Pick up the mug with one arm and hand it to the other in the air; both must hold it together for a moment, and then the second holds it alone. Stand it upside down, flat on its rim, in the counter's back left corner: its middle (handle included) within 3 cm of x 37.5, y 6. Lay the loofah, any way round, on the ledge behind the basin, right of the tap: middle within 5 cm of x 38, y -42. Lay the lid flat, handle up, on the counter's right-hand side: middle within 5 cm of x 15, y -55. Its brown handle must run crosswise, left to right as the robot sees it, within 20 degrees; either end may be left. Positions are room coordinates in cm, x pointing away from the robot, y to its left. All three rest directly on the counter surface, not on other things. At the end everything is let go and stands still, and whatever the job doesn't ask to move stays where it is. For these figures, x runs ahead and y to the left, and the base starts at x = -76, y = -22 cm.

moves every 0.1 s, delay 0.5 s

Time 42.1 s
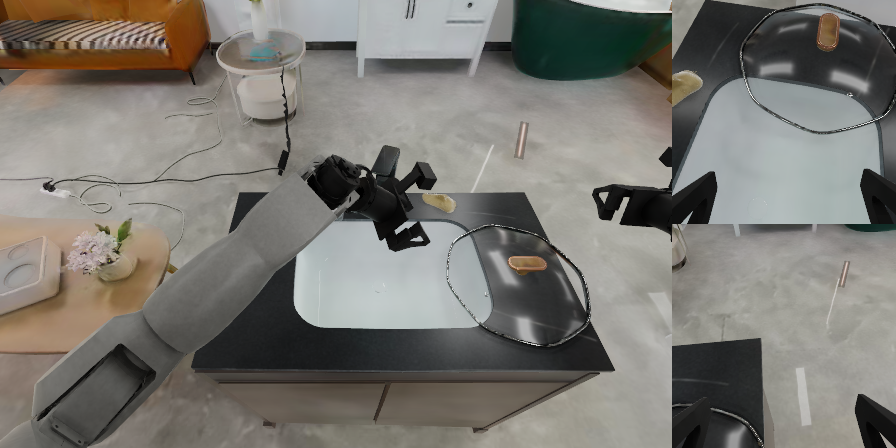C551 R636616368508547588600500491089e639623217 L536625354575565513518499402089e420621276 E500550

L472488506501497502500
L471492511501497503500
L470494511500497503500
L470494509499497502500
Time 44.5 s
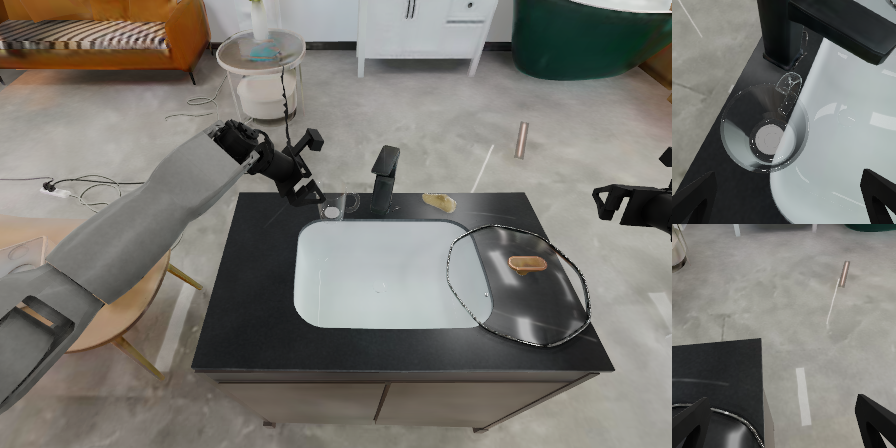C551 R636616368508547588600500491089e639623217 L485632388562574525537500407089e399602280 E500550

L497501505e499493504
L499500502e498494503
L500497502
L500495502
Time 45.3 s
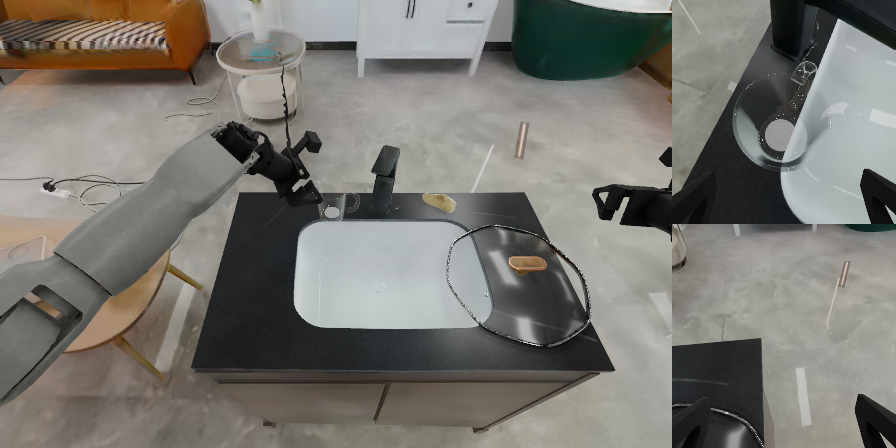C551 R636616368508547588600500491089e639623217 L484636391562575523536499407089e400600282 E500550

hold
hold
hold
hold
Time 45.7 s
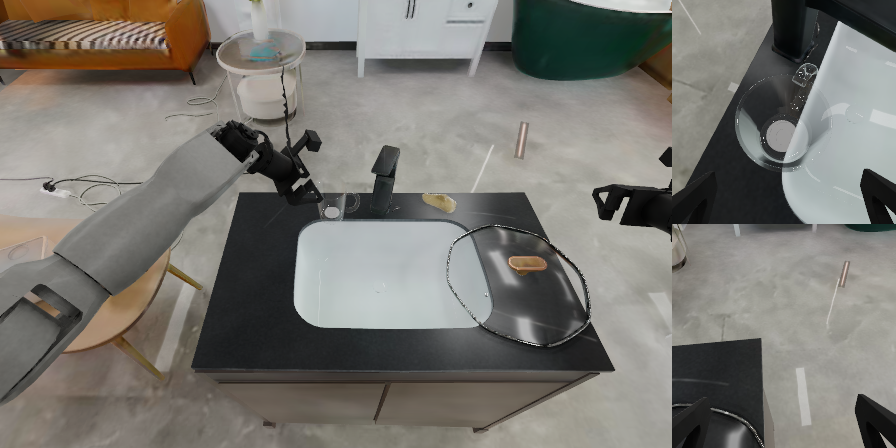C551 R636616368508547588600500491089e639623217 L484635391562575524536500407089e400600282 E500550

L509508504
L517516508500499500500
L514513507
L518514502
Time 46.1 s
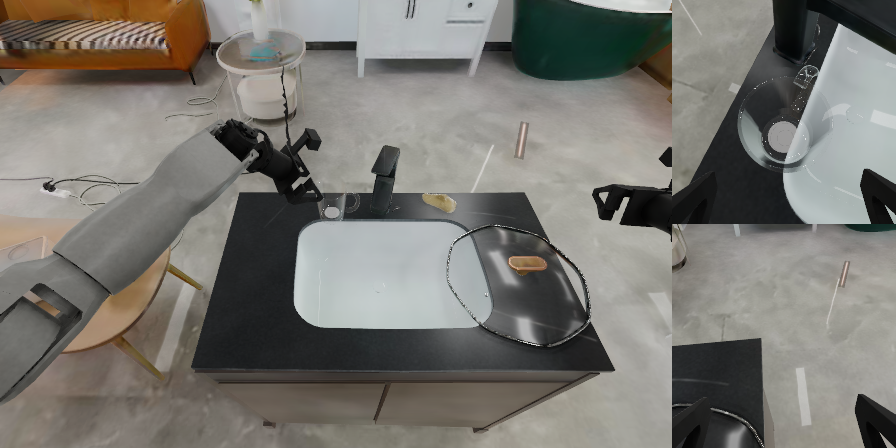C551 R636616368508547588600500491089e639623217 L484635391562575524536500407089e400600282 E500550

L515514502
L512516503
L508512502
L508510501
L506511501
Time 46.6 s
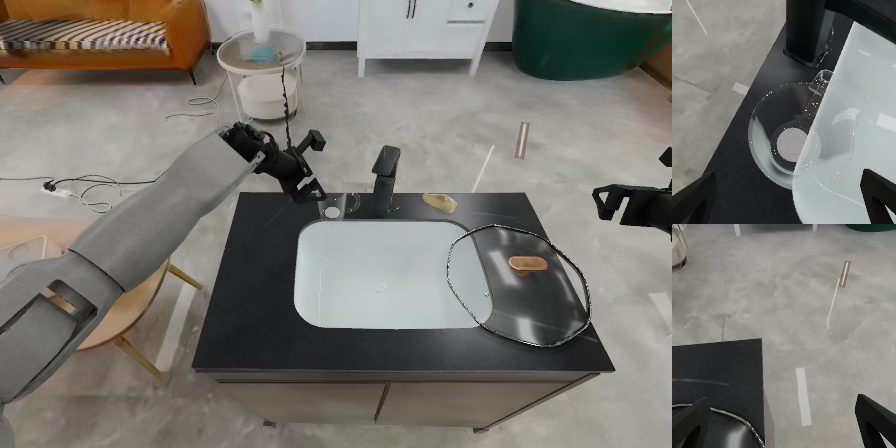C551 R636616368508547588600500491089e639623217 L487638395562574526538501408089e404601284 E500550

L506511501
L506511500
L506510500
L505510500
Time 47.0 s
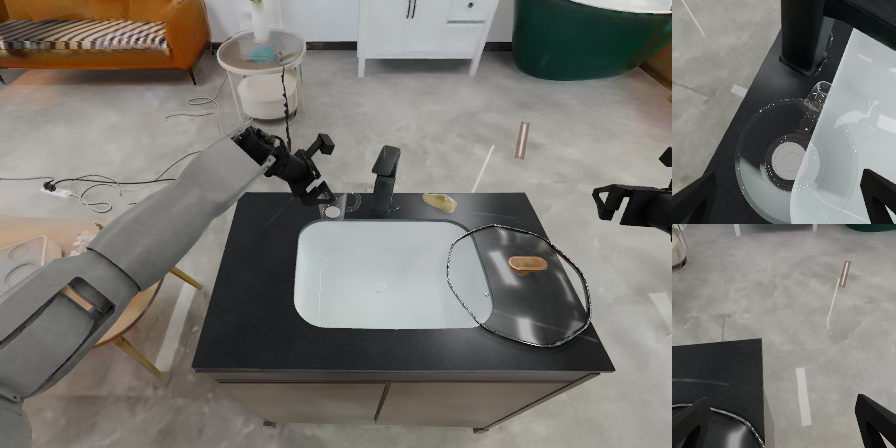C551 R636616368508547588600500491089e639623217 L491641396562574526538500407089e408603286 E500550

L505511500
L503509500499500501460
L502507499499500501460
L501506498499500500460
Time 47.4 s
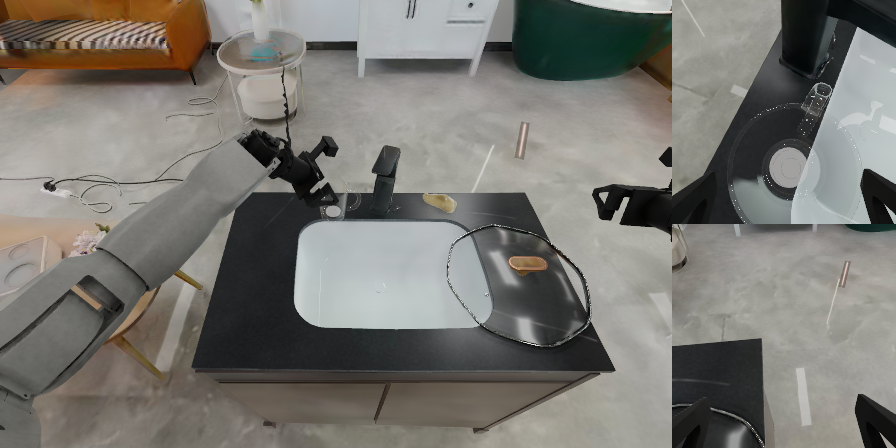C551 R636616368508547588600500491089e639623217 L493643397562574526538500407089e410603287 E500550

L500506498499500500460
L500505498499500501460
L500505498
L500505498
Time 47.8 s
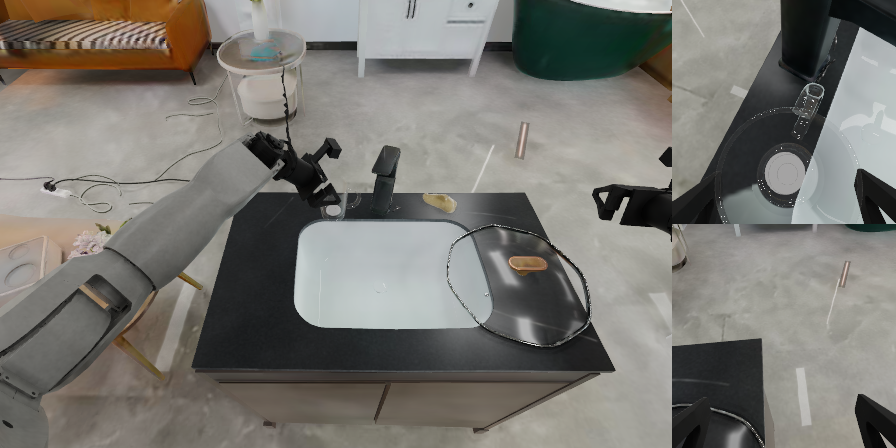C551 R636616368508547588600500491089e639623217 L494645398562574526537501407081e411604287 E500550

L500504498
L500504498
L500504498
L500503498
L500503499
L500503498
R485499498501498504500 L499492497499499499490
R470499495502496509500 L498481496499499498490
R466498495502496511500 L496476497499499497490
R465501494501495511500e501500493 L496471496499499493490
R463501494502494512500e505496492 L491468496498497489490
R469499493502495509500 L490467497499497489490
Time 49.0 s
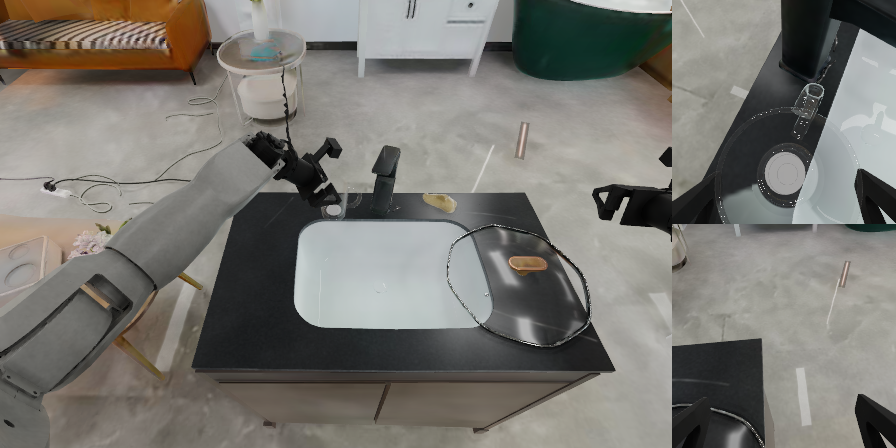C551 R636616368508547588600501491089e638623216 L494645398562574526538500407081e411604287 E500550

R471497494502496509500 L490471494498496488490
R464499494502495511500e496504496 L490473491497496486490
R466499495502495510500e500500496 L491474491498496486490
R466501493501495509500 L489478491498496487490
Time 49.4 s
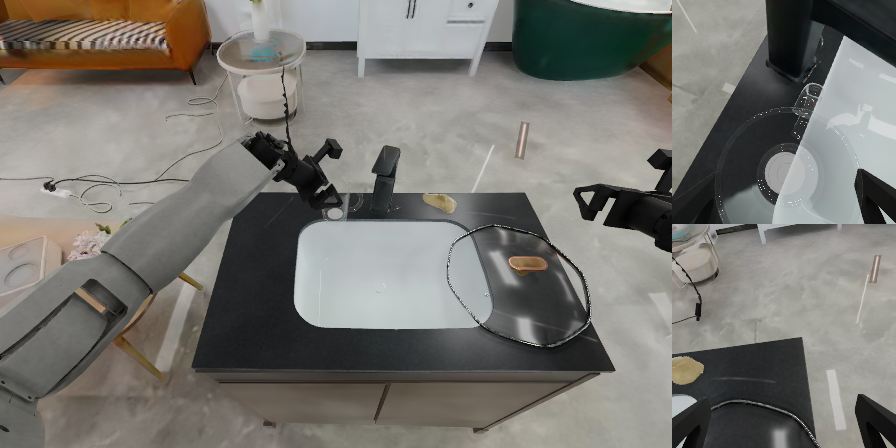C551 R622616366495544589599517497089e635627215 L495642394564573523539494408081e409605285 E500550

R467498494502495510500 L488476491497496486490
R467497495502495511500 L490474492498497486490
R464500494502495511500e492507497 L492474492498496486490
R463499494502495512500e492506497 L494474491497495485490e489505484
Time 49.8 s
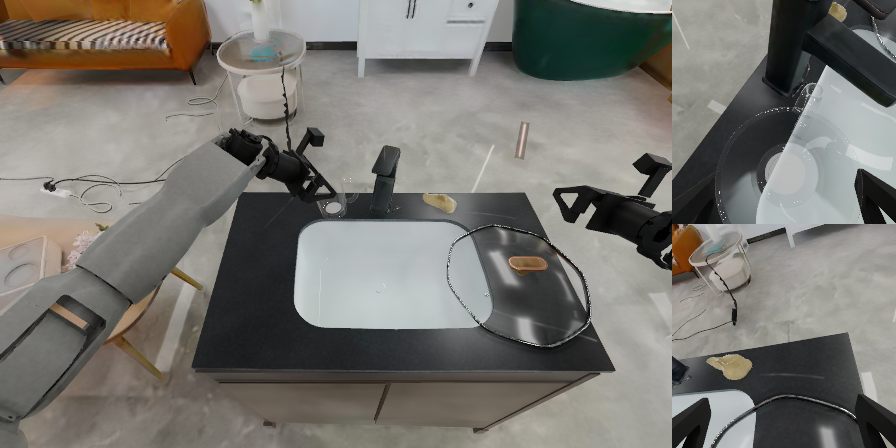C551 R609615364483540590595531505089e634628213 L491634391574564524543483411081e405607280 E500550

R466499493502494510500 L496476490497497486490e489503486
R469498494502495510500 L496477489498497487490
R465499494502495512500 L497474491499495486490
R465500494501495511500 L500475490499496486490
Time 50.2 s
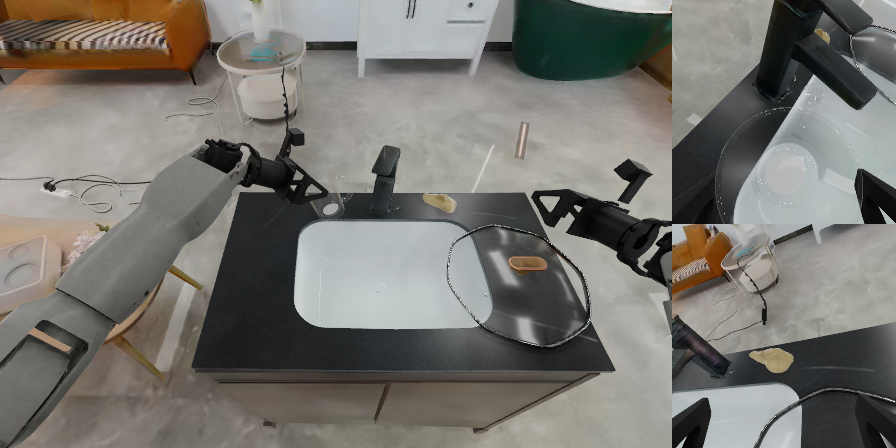C551 R596614361471534590589544512089e631630212 L486630387582552526545470416081e401611273 E500550

R465499494501495511500 L502480488498497486490
R464496494502495511500 L501480488497496485490e496508484
R467496495503495511500 L501477489498497485490e494505486
R465497494502494511500 L502475489499497486490
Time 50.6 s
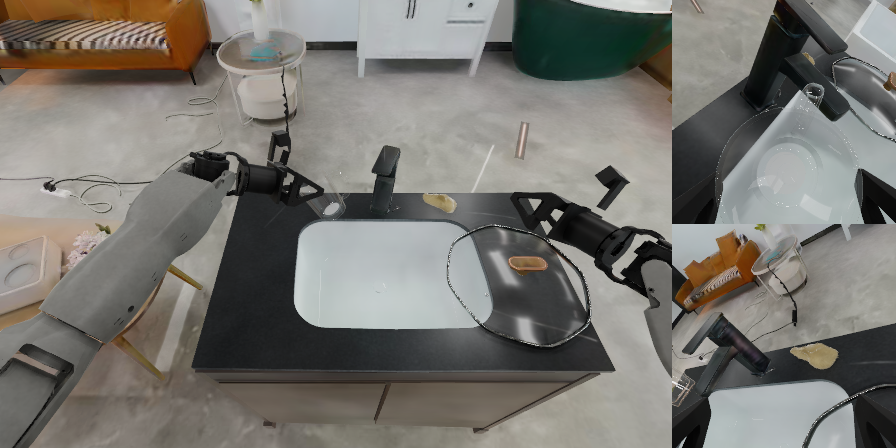C551 R582613359460526588580556520089e627633211 L484625383588539529545458421081e398615266 E500550

R465497495502495512500 L499473491498496485490
R468497496502496511500e473514500 L499474491499496485490
R466498495502495511500e471514499 L502477489499496485490
R464498494502495512500 L504477487498496484490e501510483
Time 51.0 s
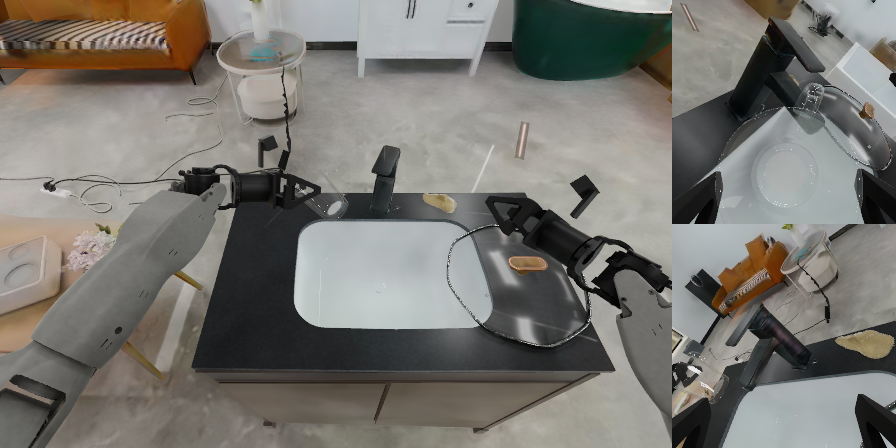C551 R570613357452519585571565526089e621637210 L485623378591528531542447426081e398619260 E500550

R466498495502495510500 L503475488498497485490e499507485
R467499496501495510500 L500476489498497486490
R466497496502495511500 L497473491499495485490
R469497496502496511500 L498473491499495485490
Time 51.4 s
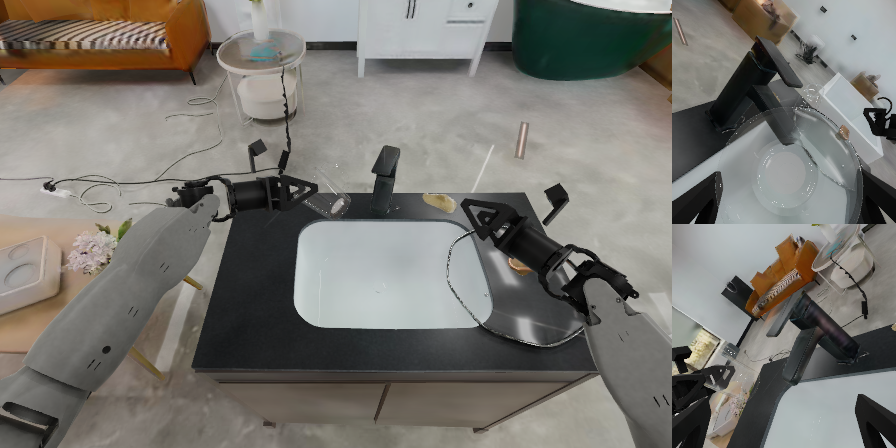C551 R557612354443509582559574533089e613642209 L484619375592516536538438431081e397623253 E500550

R467498495501495511500 L503477488499496485490
R466498496501495512500 L502476487498496484490
R469498496502496511500e472508501 L499474490499496484490
R467498496502495511500e469508500 L499474489499496485490
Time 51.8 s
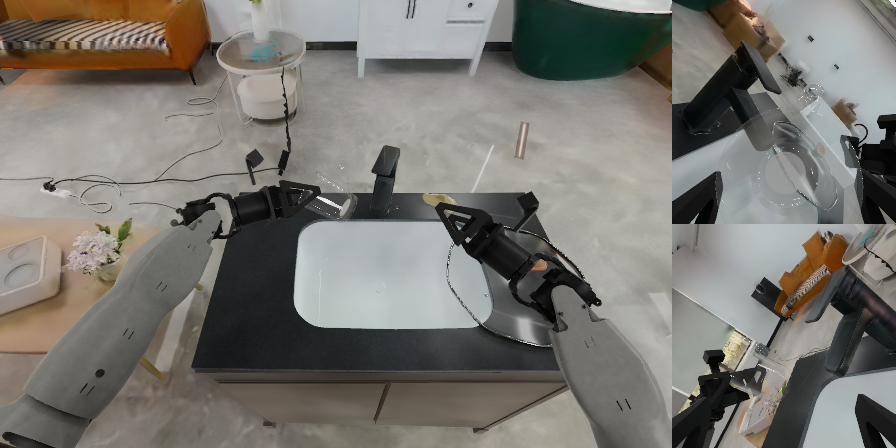C551 R544612352437498578545580539089e604645209 L485616370591503541530428438081e399628246 E500550

R467498496502495511500 L498475490499495485490
R468500496501496510500 L498475489499496485490
R481499498501498506500 L498480493500497490490
R486499499501498504500 L497480495501498492490
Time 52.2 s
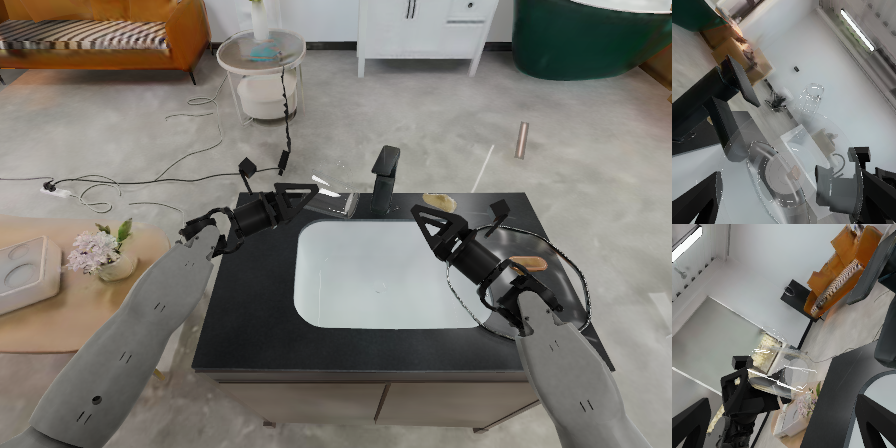C551 R530611349433486573529585543089e595648209 L486613365588490546521420444081e402633239 E500550

R486498499501498505500 L495477497501497491490
R485499499501498505500 L495476497501497491490
R485499499500498504500 L497479496501498492490
R488499499500498503500 L497482497502498493490
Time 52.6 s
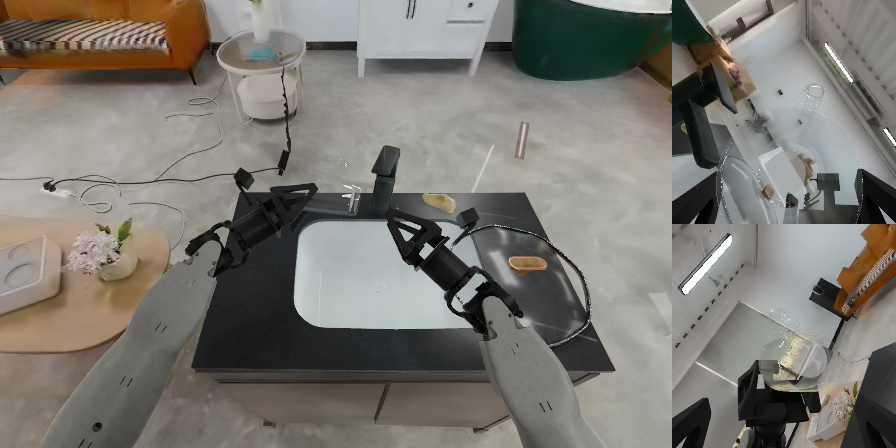C551 R518610347431475568514587547089e586651209 L487610361583480552512415449081e407637232 E500550

R491499500500499503500 L495481499502498494490
R491499500501499503500 L494480499502498494490
R491500500501499503500 L495479498502498494490
R491500500500499503500 L495480498502498494490
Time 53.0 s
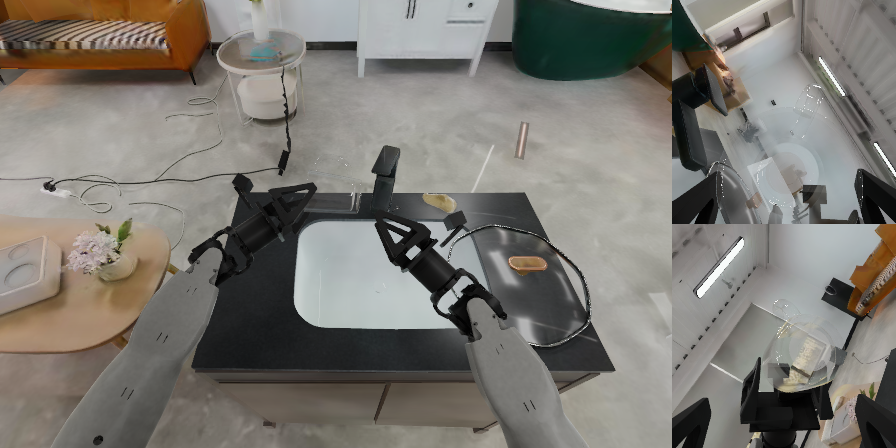C551 R513610346431470566508587548089e582651209 L487608360580476555507413451081e409639228 E500550

R493499500 L496482498502499495490
R496499500 L495482500503499496490
L494482501503499496490
L494482501503499497490
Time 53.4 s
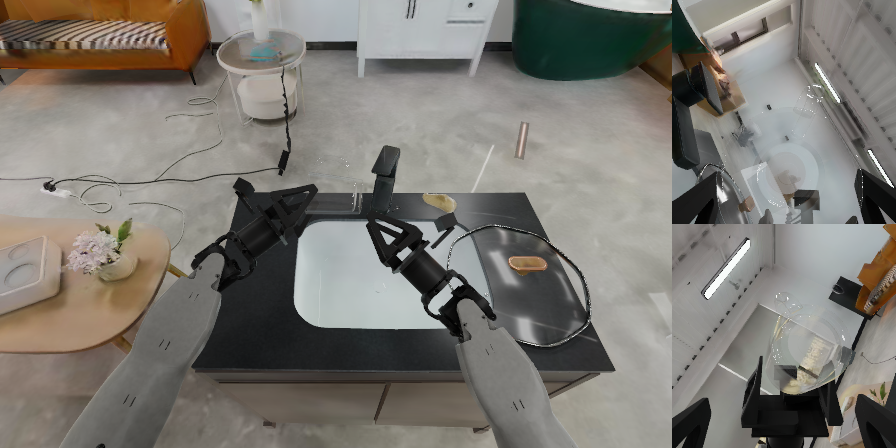C551 R510610345431467564504587549089e580652209 L487607359578473556504412453081e411641226 E500550

L494482501503499497490
L496486501503500498490
L498491501
L499495501
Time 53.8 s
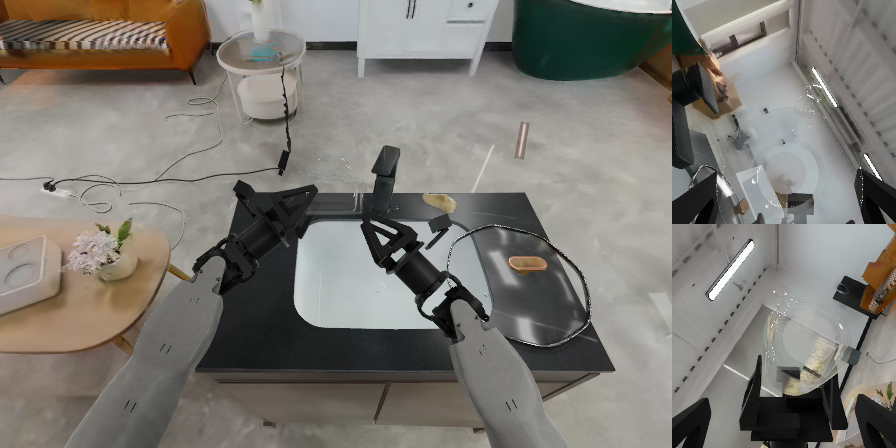C551 R508610345431466564502587549089e578652209 L488607358577472557503412453081e411641225 E500550

L499497500
hold
hold
R492494511501499500500
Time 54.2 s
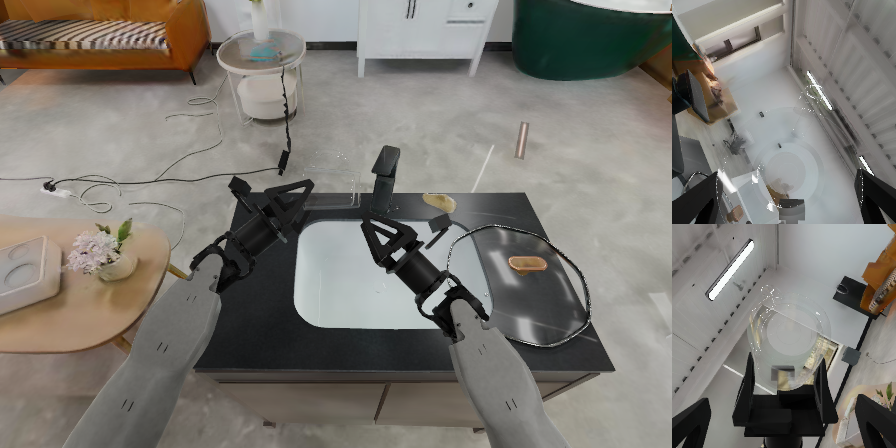C551 R508610345431466564502587549089e578652210 L486603358576469557501413451081e411641225 E500550

R484488522
R485487521
R486485518
R485490515
R484494516
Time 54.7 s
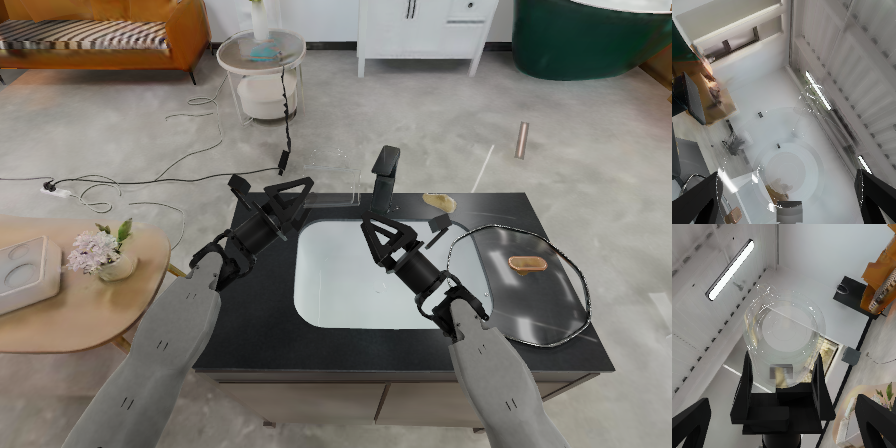C551 R508610346431466564502587549089e577652211 L486603358576469557501413451081e411641226 E500550

R490494509
R493494508
R493496507
R492498508
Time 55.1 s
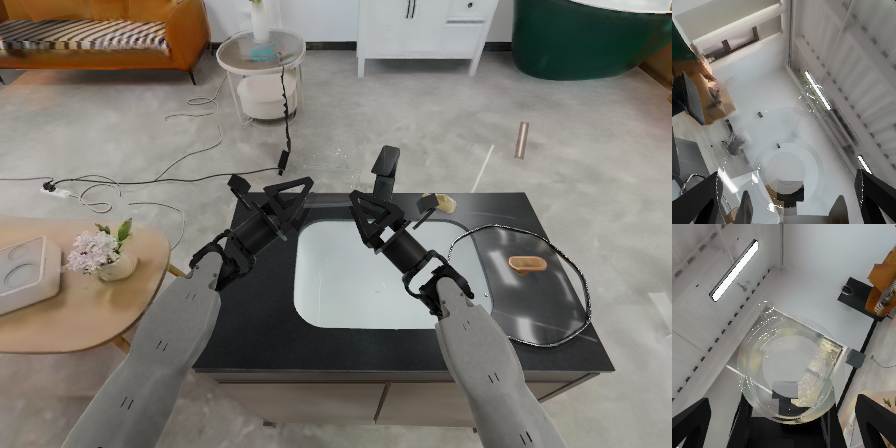C551 R501605354431465563501587550089e573652220 L486603358576468557500413451081e411641226 E500550

R493495506
R494496506
R495498505
R494499505
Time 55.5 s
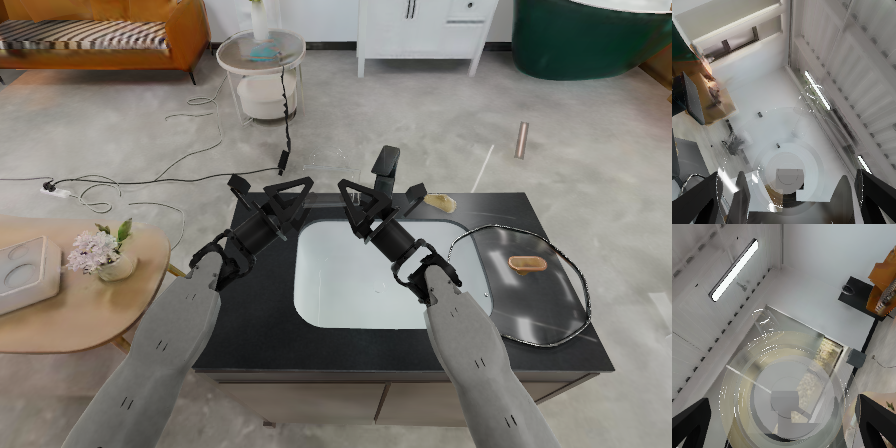C551 R498603357431464563501587550089e570652224 L486603358576468557500413451081e411641226 E500550

R495498505
R497498504500500500460
R499499501500500500460
R500500500500500500460
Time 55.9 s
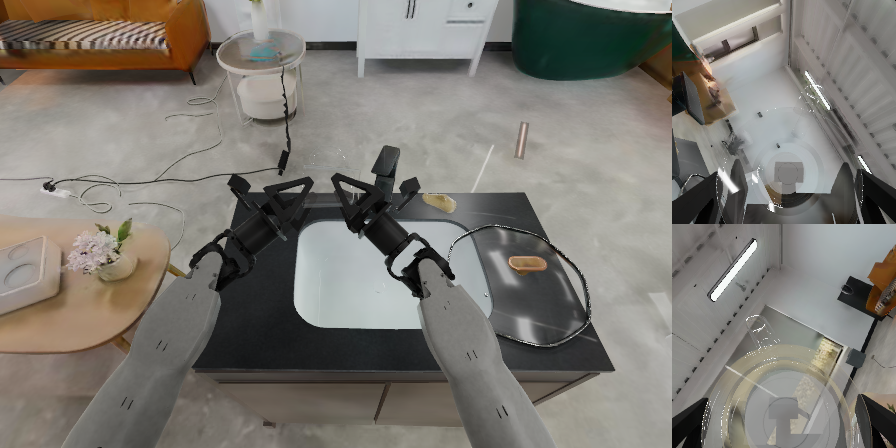C551 R495601360431464563501587550089e568651227 L486603358576468557500413451081e411641226 E500550

R500501500500500500460
R500501500500500500460
R500501500500500500460
hold
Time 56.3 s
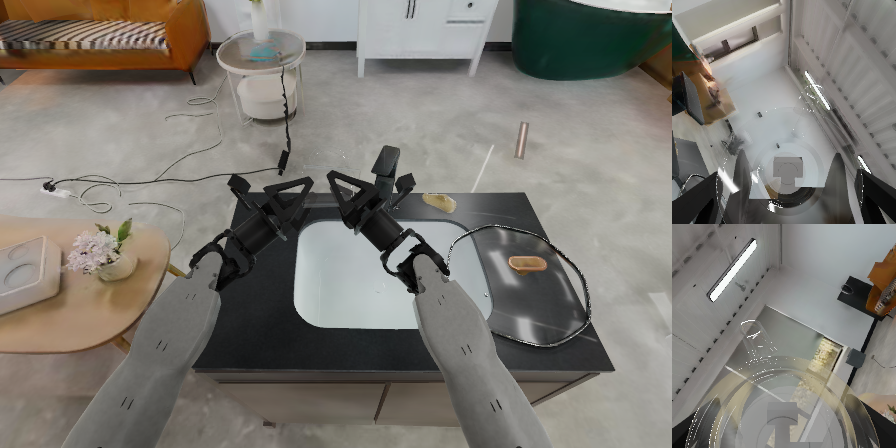C551 R494601361431465563501587550075e567651229 L486602358576468556500413451081e411641226 E500550

hold
hold
hold
L500501500499500500514
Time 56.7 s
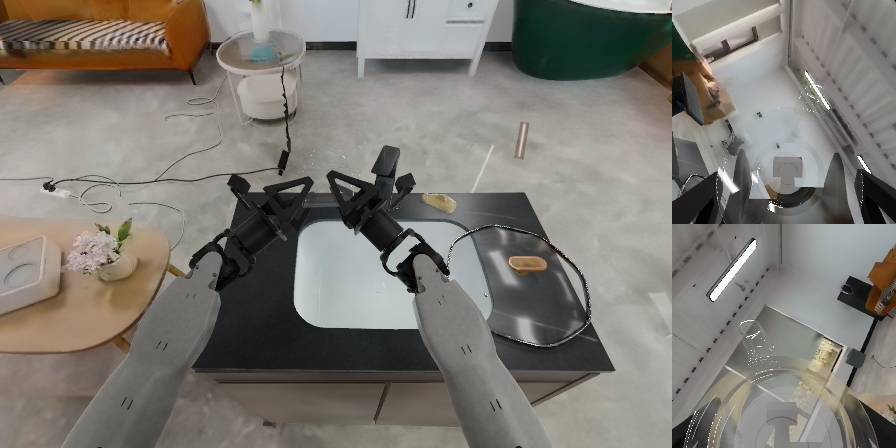C551 R494601361431465563501587550075e566651229 L486602358576468556500413451081e411641226 E500550

L500500500499500499510
L500500500500500499509
hold
L488507492
L477512483
L470516477
R505499504 L479516484
